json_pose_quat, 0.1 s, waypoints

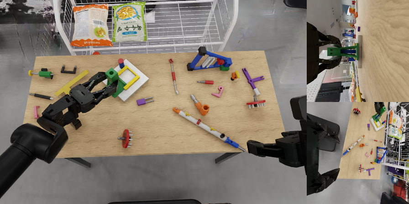R 307 -314 194, 42 8 -91, 19 -98 0, 94. L 570 144 92, 69 -68 -26, 70 71 -1, 32. Camera 157 10 846, 38 -2 -92, -3 -100 0
{"right": {"position": [0.307, -0.314, 0.194], "rotation": [0.020, -0.972, -0.094, -0.216], "gripper": 0.094}, "left": {"position": [0.570, 0.144, 0.092], "rotation": [0.563, 0.299, 0.734, -0.234], "gripper": 0.032}}

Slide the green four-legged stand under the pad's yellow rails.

{"right": {"rotation": [0.020, -0.970, -0.093, -0.222]}, "left": {"position": [0.577, 0.138, 0.093], "rotation": [0.564, 0.298, 0.734, -0.234], "gripper": 0.000}}
